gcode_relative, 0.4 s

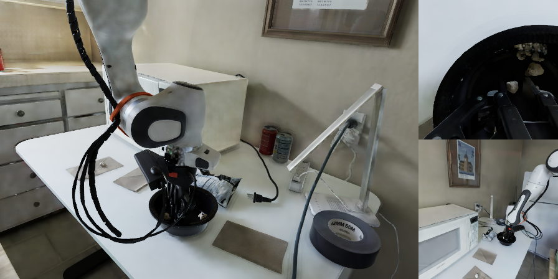R 444 -106 25, -2 2 -100, 35 94 1, 26. Camera 60 -517 471, 71 60 -37, 67 -74 8

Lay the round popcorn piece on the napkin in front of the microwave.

G91 G1 X0.7 Y-0.3 Z0.1 A0.1 B-0.1 C0.2 S14.5
